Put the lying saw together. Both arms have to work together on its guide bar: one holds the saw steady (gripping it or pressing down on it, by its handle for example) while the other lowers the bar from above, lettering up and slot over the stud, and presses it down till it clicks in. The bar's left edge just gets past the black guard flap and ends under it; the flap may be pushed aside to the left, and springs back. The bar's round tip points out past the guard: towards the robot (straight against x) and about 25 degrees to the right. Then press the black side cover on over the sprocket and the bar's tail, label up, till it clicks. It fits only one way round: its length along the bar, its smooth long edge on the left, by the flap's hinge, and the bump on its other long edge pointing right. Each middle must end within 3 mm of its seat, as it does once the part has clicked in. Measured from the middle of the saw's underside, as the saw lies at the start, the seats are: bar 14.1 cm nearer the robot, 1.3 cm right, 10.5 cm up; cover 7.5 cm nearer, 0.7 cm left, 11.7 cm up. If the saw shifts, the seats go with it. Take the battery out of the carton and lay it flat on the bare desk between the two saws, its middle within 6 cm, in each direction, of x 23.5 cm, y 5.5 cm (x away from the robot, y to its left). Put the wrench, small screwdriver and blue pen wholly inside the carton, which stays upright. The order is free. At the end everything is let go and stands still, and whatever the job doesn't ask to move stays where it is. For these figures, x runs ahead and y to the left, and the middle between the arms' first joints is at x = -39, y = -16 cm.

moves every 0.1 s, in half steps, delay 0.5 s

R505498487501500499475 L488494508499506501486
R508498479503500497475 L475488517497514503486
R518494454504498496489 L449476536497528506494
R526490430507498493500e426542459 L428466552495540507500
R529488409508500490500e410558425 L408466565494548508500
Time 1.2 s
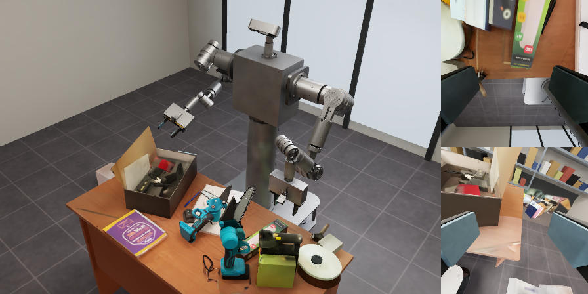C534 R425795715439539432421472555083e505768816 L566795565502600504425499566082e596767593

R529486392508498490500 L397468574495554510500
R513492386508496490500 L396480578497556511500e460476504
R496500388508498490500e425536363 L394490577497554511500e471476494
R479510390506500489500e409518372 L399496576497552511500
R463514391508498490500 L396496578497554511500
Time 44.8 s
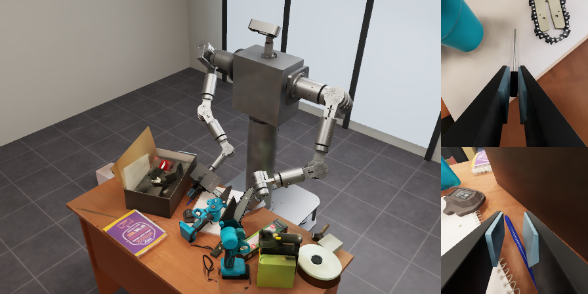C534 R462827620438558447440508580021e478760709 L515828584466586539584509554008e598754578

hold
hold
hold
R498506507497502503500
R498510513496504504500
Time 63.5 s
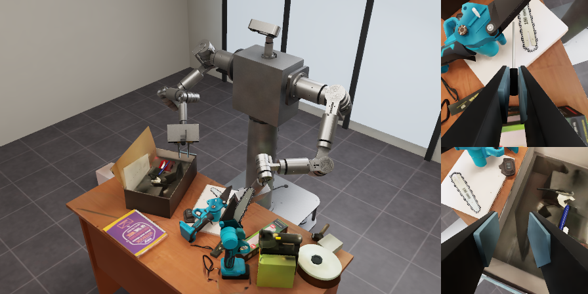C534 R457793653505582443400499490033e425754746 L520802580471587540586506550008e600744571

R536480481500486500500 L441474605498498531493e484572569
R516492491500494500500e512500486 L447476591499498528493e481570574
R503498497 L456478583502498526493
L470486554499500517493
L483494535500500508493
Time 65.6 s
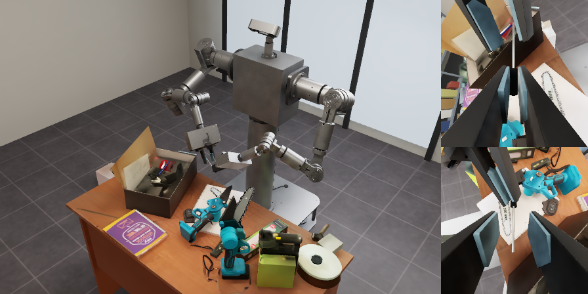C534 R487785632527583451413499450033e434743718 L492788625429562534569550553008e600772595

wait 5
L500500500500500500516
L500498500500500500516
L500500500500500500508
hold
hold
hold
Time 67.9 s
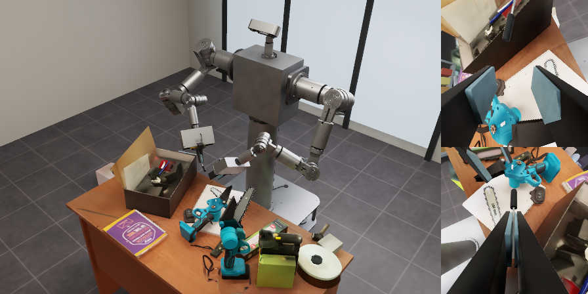C534 R474789639516579441405497470001e430751731 L490795616435572524568541561040e593770597

R425544549496534498499e535538571 L470542482496488487500
R462552529499520499499 L481520491499494493500
R484544515500508500499 L490508495e480472496
R498536504 Le495486488
R500520500500500500516
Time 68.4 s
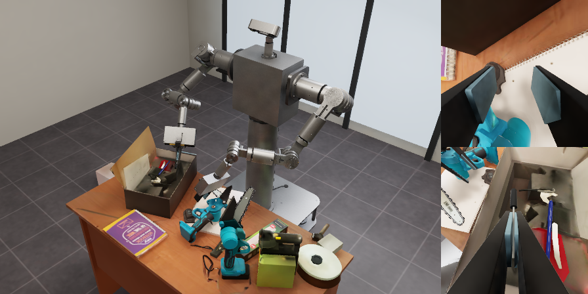C534 R444799656488573433401499516001e429763759 L474818606452587508562527573040e573760605

R501504501500500500516
R500500500500500500507
hold
hold
hold
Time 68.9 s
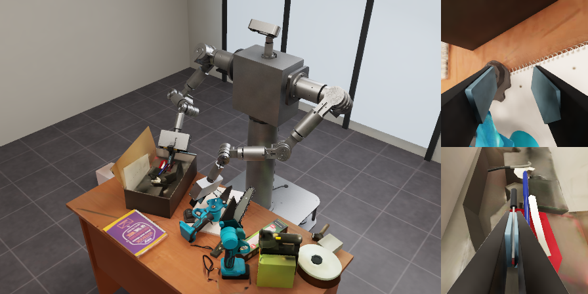C534 R436809662480572433404500529005e435769770 L470822604456590505560526576040e565753607

hold
hold
hold
hold
R500486500 L492504491
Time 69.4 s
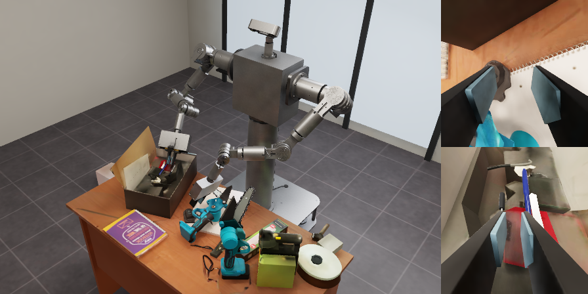C534 R436809662480572433404500529016e435769770 L470822604456590505560526576040e565753607

R500474500500502497500 L484508482
R507464481501512483514 L487512482
R513458464502522469514 L489516485
R521462443501532453500 L502520493
R525468426502542439500 L511520501
R532468419496542436500 L516514515
R528466421489542440500e540510431 L520506525
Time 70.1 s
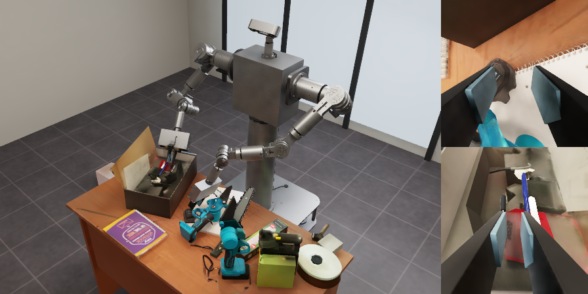C534 R436807662480573435405503532020e434769767 L468824601456590504560526576040e563750607

R525468423479544441500e552524459 L520504528
R531472424472544442500 L520504528
R527478435473538449500 L518502529
R523480444474532456500 L520502531
R515486462483522469500 L519502526
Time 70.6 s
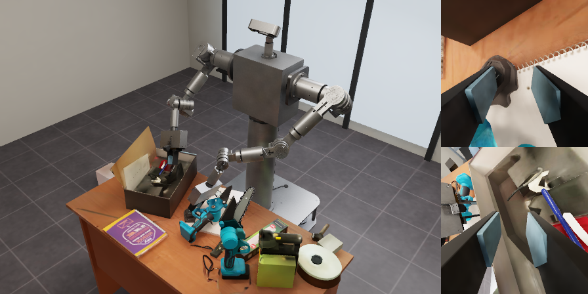C534 R442797645497578438435546561030e438768747 L469827602455589504560526576040e563751608

R511492476491514481500 L514500522
R506496489496506493500 L504490513
R504500499 L493476507
L483470494507492499540
L474470483514484501540
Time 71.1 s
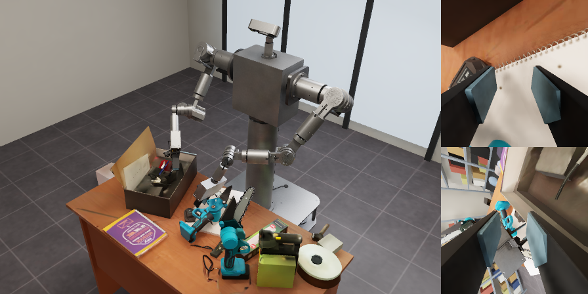C534 R448790627506560420489580559030e452775740 L475828610456590505560526576040e570760608

L462474470524474503526
L455478457532466503507
L466484463525474501500
L478488479514486501500e477452486
L488492489506494500500e491474487
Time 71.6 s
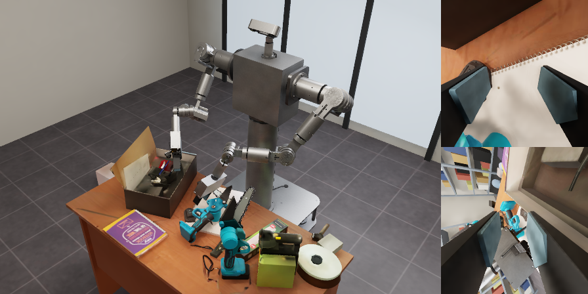C534 R449789625506557418496582557030e455776739 L474824611456590506557522579065e569759608

L499498493
hold
hold
hold
hold
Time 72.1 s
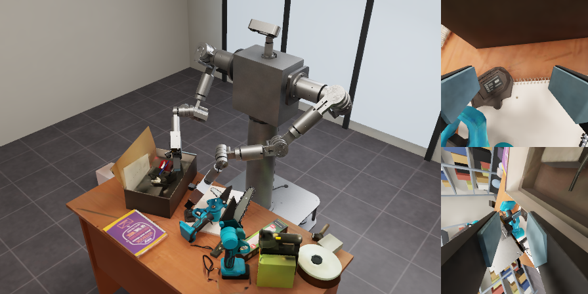C534 R449789625506557418496582557030e455776739 L465819604452587515538505593082e562747606

L504502502494504500460
L507504502486508499460
L511508506476514497474
L517512509468520497492
L514510509475516499495
L511508506485510498500
L504504502493504498500
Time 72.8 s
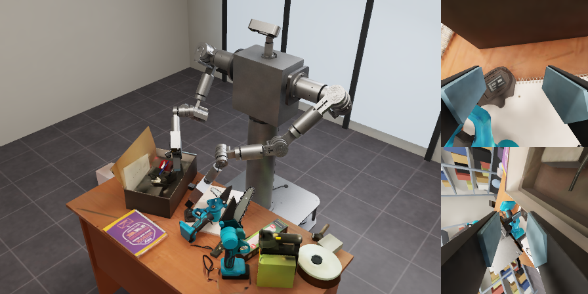C534 R449789625506557418496582557030e455776739 L466819603453587513540508591057e562747606

hold
hold
hold
hold
L493504490
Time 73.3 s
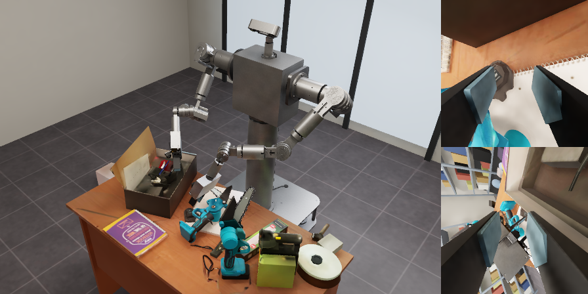C534 R449789625506557418496582557030e455776739 L469821605456590500551525582041e564752607

L488508481
L488514478
L488518478
L495518488
L503520497
L514516509
L522510518
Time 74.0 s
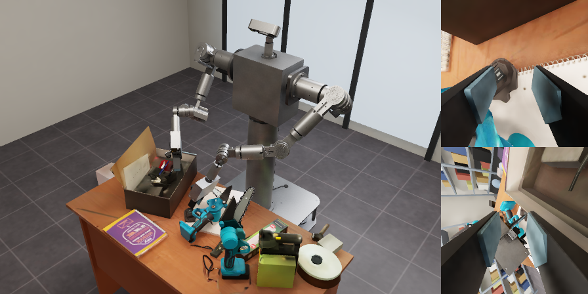C534 R449789625506557418496582557030e455776739 L467824601456590500551525582041e563750608

L521506524
L520504528
L521504529
L520502528e522536515
L520504528e520536519
